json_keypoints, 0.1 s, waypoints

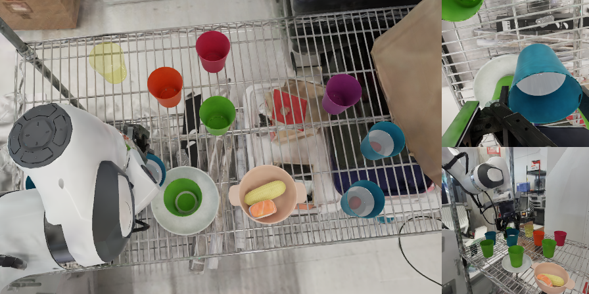R 681 119 133, 6 -14 -99, 99 -14 8, 75. Camera 531 -2 855, 25 -2 -97, -8 -100 0
{"arm": {"points": [673.3, 135.9, 252.0, 634.0, 125.9, 129.5, 727.8, 112.6, 137.3]}}

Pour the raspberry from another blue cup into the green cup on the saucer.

{"arm": {"points": [669.7, 137.4, 263.6, 649.4, 126.0, 142.7, 703.1, 117.7, 146.8]}}
